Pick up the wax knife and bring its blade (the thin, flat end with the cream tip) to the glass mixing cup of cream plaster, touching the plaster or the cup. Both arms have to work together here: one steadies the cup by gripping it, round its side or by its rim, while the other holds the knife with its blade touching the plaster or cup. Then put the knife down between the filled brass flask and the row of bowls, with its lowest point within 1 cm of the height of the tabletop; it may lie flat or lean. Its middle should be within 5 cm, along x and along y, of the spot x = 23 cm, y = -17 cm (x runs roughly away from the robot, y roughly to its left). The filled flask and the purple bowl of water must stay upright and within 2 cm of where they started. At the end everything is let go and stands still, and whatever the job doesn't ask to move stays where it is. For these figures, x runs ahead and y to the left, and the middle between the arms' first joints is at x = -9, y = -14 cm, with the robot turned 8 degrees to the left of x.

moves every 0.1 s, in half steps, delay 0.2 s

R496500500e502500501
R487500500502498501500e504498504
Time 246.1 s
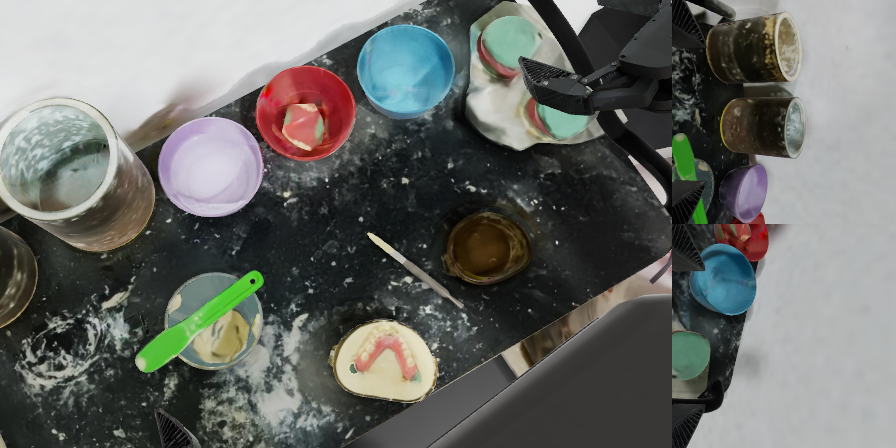C576 R552656345441558557570500572108e612645237 L450659252465529589593498537108e507604126

R472498497503494499500e509498509
R459500493503492499500e514496516
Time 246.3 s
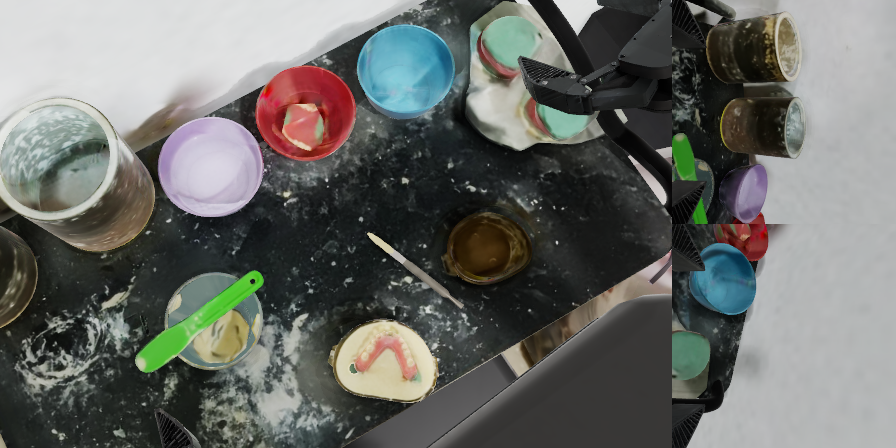C576 R551656345441557557570500572108e612645237 L450659252465529589593498537108e507604126

R446500486503490499500e519494521
R437502482503488499500e521492524
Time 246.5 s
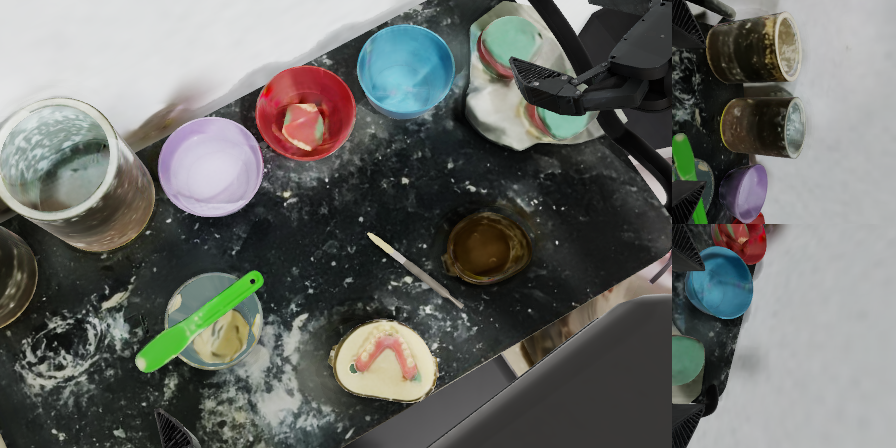C576 R548656345440557556568499573108e613644238 L450659252465529589593498537108e507604126

R429504473504488497500e524490528
R426506465504488497500e525488530
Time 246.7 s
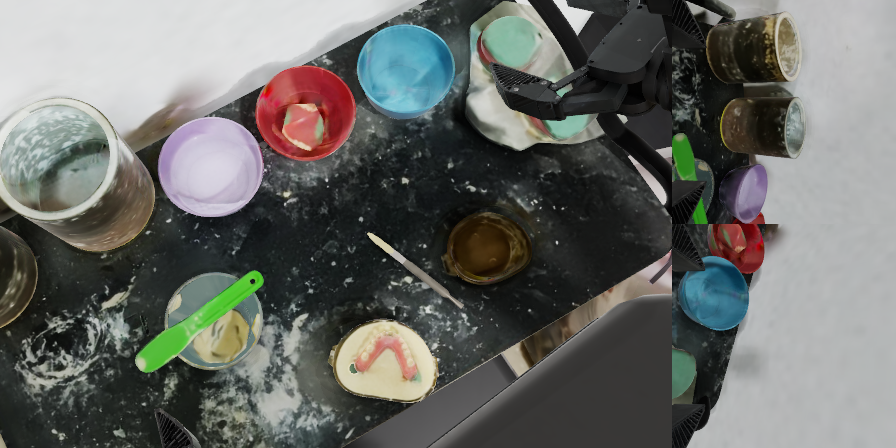C576 R543656344439557555566498575108e615644240 L450659252465529589593498537108e507604126

R423510452501484498500e527486531
R428516443499484497500e528484534
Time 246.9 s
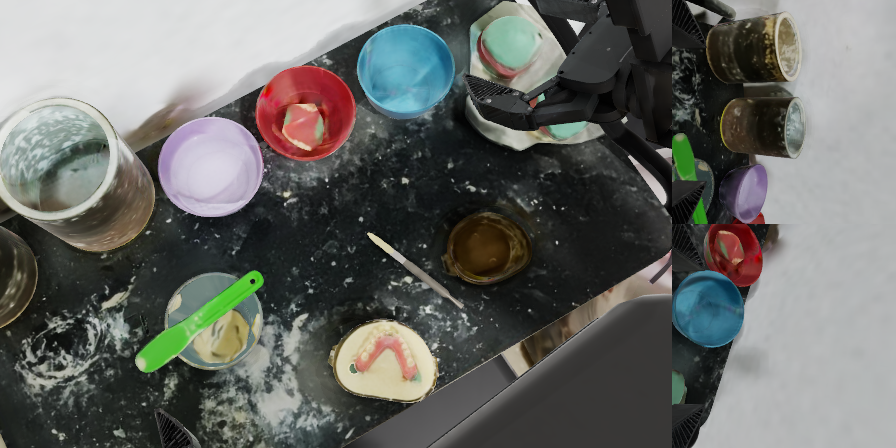C576 R536657341438557554563497577108e618643243 L450659252465529589593498537108e507604126

R434522435498486495500e529482537
R443528427495486493500e528480539
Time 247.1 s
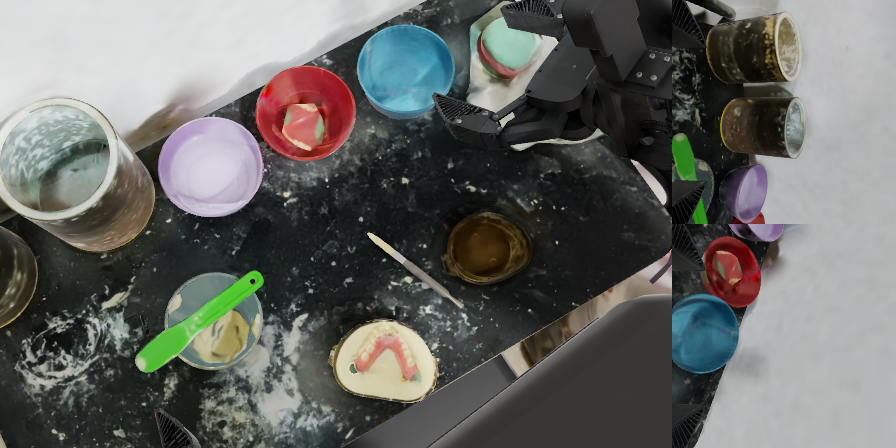C576 R528658336435557551560496580108e620641246 L450659252465529589593498537108e507604126

R454532419494486490500e528480539
R466534416494488490500e527478536
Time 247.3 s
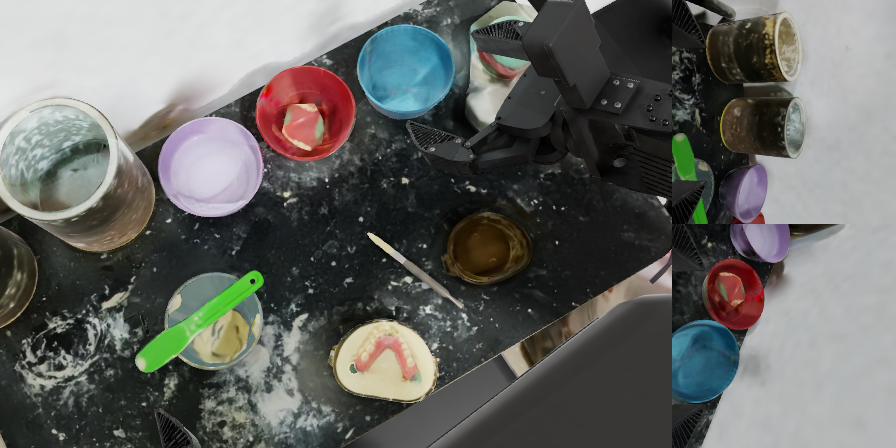C576 R522661330435559547556496583108e623639250 L450659252465529589593498537108e507604126

R478536411492488489500e526476533
R491540411491490487500e524476532
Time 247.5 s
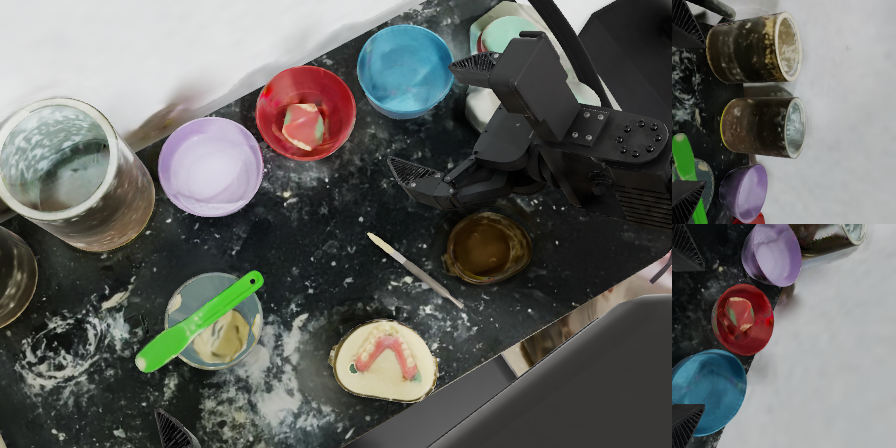C576 R518664322435562544553496585108e626637253 L450659252465529589593498537108e507604126

R501540413492492485500e521476533
R510538418492492485500e518478531
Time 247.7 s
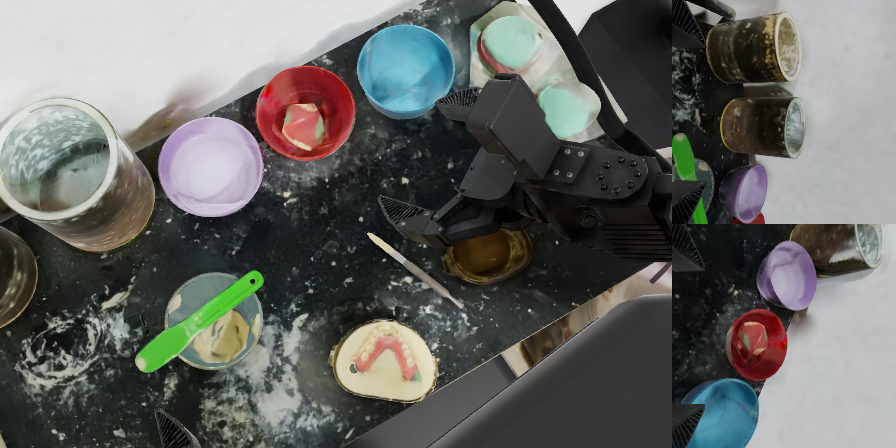C576 R517668313436566540550496586108e629635257 L450659252465529589593498537108e507604126

R518534424492492485500e517478529
R523530433492494485500e514480525
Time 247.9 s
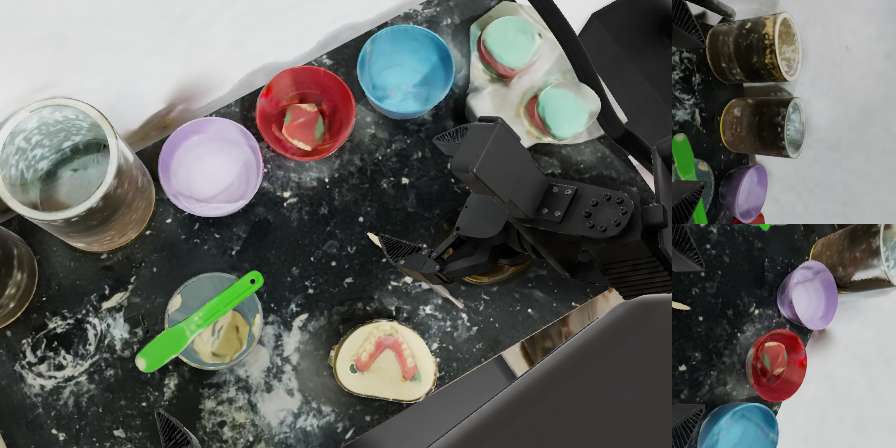C576 R517672305439571537548496588108e631632260 L450659252465529589593498537108e507604126

R524526443494494486500e510484521
R522518457495494488500e507486517
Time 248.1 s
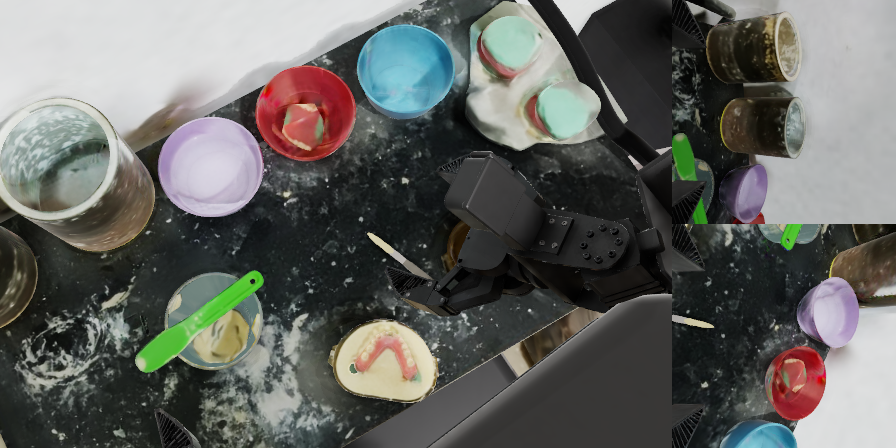C576 R519675298443575533546496589108e632630262 L450659252465529589593498537108e507604126

R518512469497496492500e506490514
R511508483e504494509
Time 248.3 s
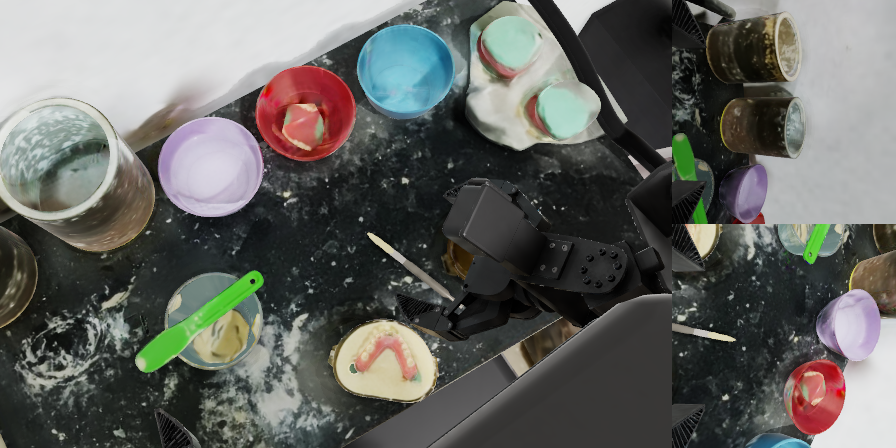C576 R522678293446578531544496590108e634629264 L450659252465529589593498537108e507604126

R504504488e500498504
R501500494
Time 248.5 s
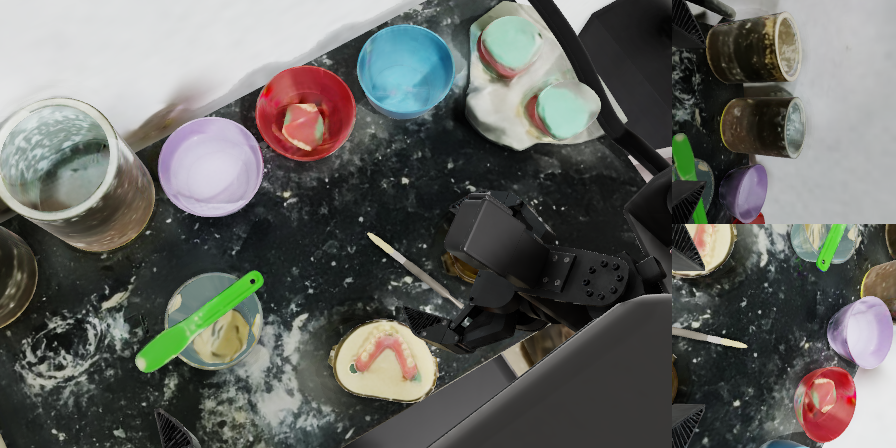C576 R523679290447580530543495590108e634627265 L450659252465529589593498537108e507604126

hold
hold
